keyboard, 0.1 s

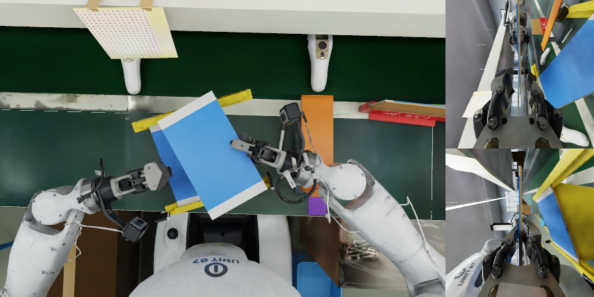R 18 698 30, -94 2 35, 2 100 0, 6. L -135 701 -36, 96 0 28, 0 100 0, 26. Camera 962, -1 100 3, 100 1 0

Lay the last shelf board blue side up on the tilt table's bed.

R> d15 e1 x6
